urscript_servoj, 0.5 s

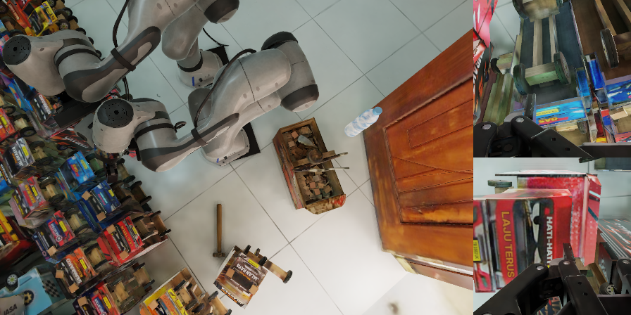R joints -25 -37 48 -127 27 103 87, 371 57 371, 6 1 -100, 96 27 6, 28. L joints 1 -64 8 -161 6 126 8, 348 250 388, 47 1 -88, 3 100 3, 88. Camera 13 528 1229, -7 -20 -98, -95 30 1
servoj([-0.4328, -0.6389, 0.8412, -2.2214, 0.4724, 1.8026, 1.5225]) # right
rq_move(173) # right
servoj([0.0201, -1.1099, 0.1430, -2.8152, 0.0990, 2.1967, 0.1314]) # left
rq_move(0) # left

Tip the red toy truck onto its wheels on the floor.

servoj([-0.5026, -0.5265, 0.9121, -2.1354, 0.4220, 1.7854, 1.5509]) # right
rq_move(172) # right
